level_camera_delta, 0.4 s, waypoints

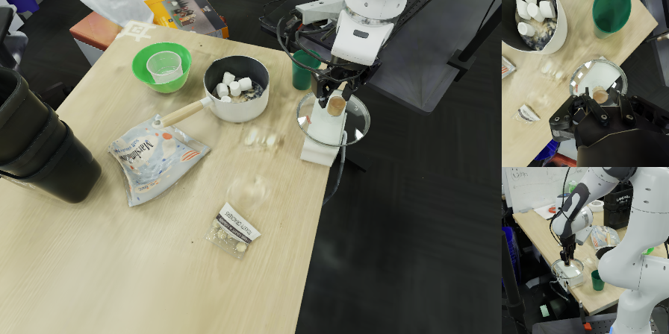R 178 463 411, -1 100 2, 94 0 35, 54. Camera 577, -1 88 47, 100 1 0

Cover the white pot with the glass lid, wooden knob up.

R505514494497500498458
